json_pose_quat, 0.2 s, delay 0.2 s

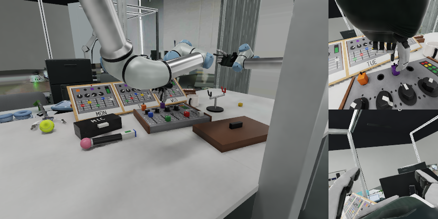R 771 -800 395, 59 71 37, 80 -53 -27, 94, tips 37 78 213, 34 190 206, 11 102 144, -14 105 142, -31 108 141. L 589 -83 89, 0 -1 -100, 98 -20 0, 44, tips -31 93 213, -33 150 214, -14 98 148, 10 103 143, 26 109 141. Camera -361 557 398, 78 -54 -31, -57 -82 0
{"right": {"position": [0.771, -0.800, 0.395], "rotation": [0.458, -0.537, -0.160, -0.690], "gripper": 0.094, "thumb": [0.037, 0.078, 0.213], "index": [0.034, 0.190, 0.206], "middle": [0.011, 0.102, 0.144], "ring": [-0.014, 0.105, 0.142], "little": [-0.031, 0.108, 0.141]}, "left": {"position": [0.589, -0.083, 0.089], "rotation": [0.002, 0.776, 0.631, -0.002], "gripper": 0.044, "thumb": [-0.031, 0.093, 0.213], "index": [-0.033, 0.150, 0.214], "middle": [-0.014, 0.098, 0.148], "ring": [0.010, 0.103, 0.143], "little": [0.026, 0.109, 0.141]}}

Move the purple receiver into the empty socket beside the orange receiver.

{"left": {"position": [0.587, -0.082, 0.070], "rotation": [0.000, 0.776, 0.631, -0.003], "gripper": 0.052, "thumb": [-0.030, 0.094, 0.213], "index": [-0.033, 0.149, 0.214]}}
